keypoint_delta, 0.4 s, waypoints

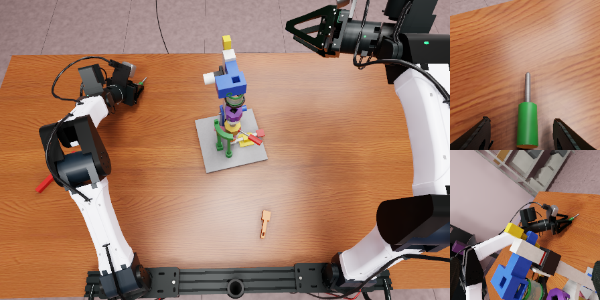R 141 388 407, -91 22 36, 39 76 52, 91. L -310 776 556, 33 61 72, 92 -1 -40, 45. Camera 795, 1 93 38, 100 -1 0

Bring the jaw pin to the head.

R500500500498496498502503503 L501500500457501519539500482
